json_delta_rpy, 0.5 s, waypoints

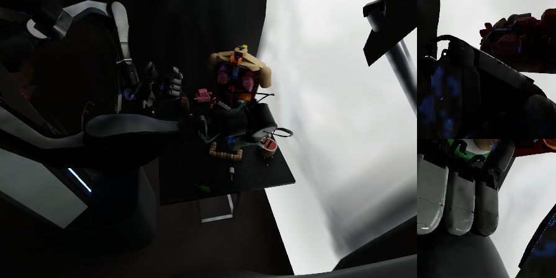R 560 -85 166, 63 78 -3, 3 2 100, 42, tips 51 113 75, 54 47 80, 28 80 14, 41 79 -2, 54 79 -14. L 342 71 262, 13 -3 99, 94 -33 -13, 52, tips 37 -114 76, 38 -35 79, 23 -73 15, 37 -72 0, 52 -72 -12. Camera 352 -564 630, 14 64 -76, 97 -23 -2

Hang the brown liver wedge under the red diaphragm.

{"right": {"position": {"x": -1.0, "y": 3.4, "z": 2.1}, "rotation": {"roll": 0.7, "pitch": -0.2, "yaw": 0.2}, "grip": 0.49, "thumb": {"thumb_x": 0.0, "thumb_y": -0.3, "thumb_z": 0.0}, "index": {"index_x": 0.0, "index_y": 0.6, "index_z": -0.2}}, "left": {"rotation": {"roll": -0.1, "pitch": 0.0, "yaw": 0.0}, "grip": 0.57, "thumb": {"thumb_x": 0.1, "thumb_y": 0.5, "thumb_z": 0.0}, "index": {"index_x": 0.0, "index_y": -0.4, "index_z": -0.1}, "little": {"little_x": 0.1, "little_y": 0.0, "little_z": 0.1}}}
